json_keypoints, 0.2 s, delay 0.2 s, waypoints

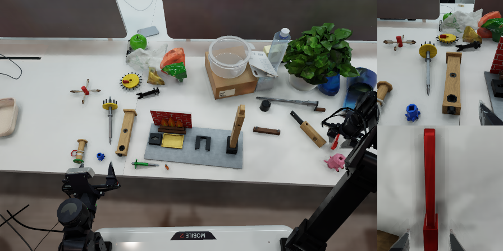R 341 -523 26, -6 2 -100, -56 -83 2, 33. L 242 302 139, 98 1 -18, 2 -100 3, 88. Camera -20 -14 863, 48 3 -88, -2 -100 -4
{"right": {"points": [348.1, -525.1, 145.5, 355.3, -501.0, 25.2, 325.7, -544.8, 26.3]}, "left": {"points": [124.2, 300.5, 160.0, 243.3, 248.4, 140.3, 241.2, 356.1, 137.0]}}

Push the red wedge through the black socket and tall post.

{"right": {"points": [348.3, -524.5, 137.0, 346.0, -515.2, 17.0, 334.9, -531.8, 17.6]}}
